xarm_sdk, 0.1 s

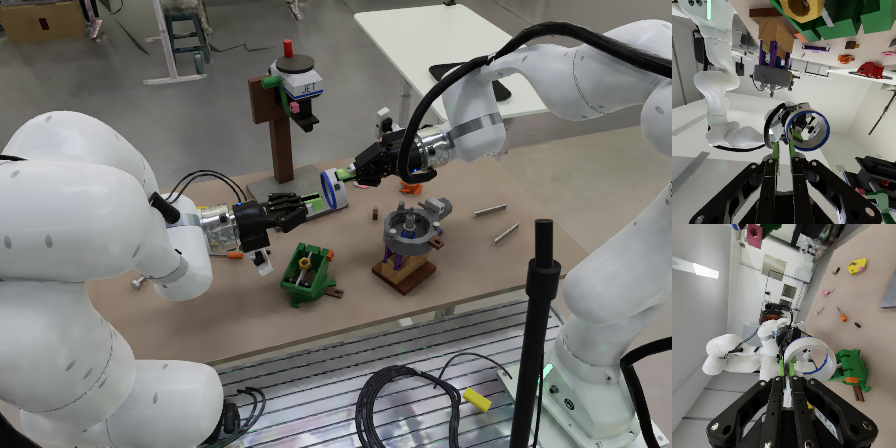R 373 -6 251, -6 99 -11, 32 -9 -94, 9. L 337 59 227, 6 -100 7, 98 4 -22, 19. Camera -397 231 834, 72 -21 -66, -28 -96 0
right.set_servo_cartesian([373.3, -5.9, 251.0, -96.8, -17.9, 5.5])
right.set_gripper_position(86)
left.set_servo_cartesian([337.5, 59.1, 226.6, -72.1, 76.9, -159.4])
left.set_gripper_position(181)

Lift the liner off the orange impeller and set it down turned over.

right.set_servo_cartesian([367.9, -0.8, 255.6, -95.1, -17.9, 5.0])
right.set_gripper_position(0)
left.set_servo_cartesian([337.4, 58.9, 226.7, -72.1, 76.9, -159.4])
